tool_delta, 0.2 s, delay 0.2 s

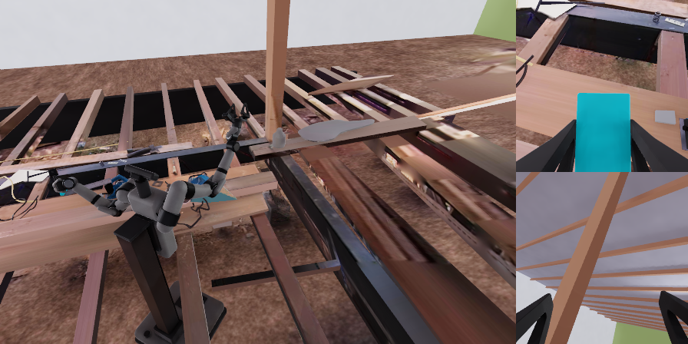R -110 626 1531, 12 -81 58, 78 -28 -56, 89. L -1238 1083 1347, -46 51 73, 84 -1 54, 42. Base. Camera 1321, 0 59 81, 100 0 0

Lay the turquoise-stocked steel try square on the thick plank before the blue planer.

R500500500500500500500 L458480491497495501458 B500500500
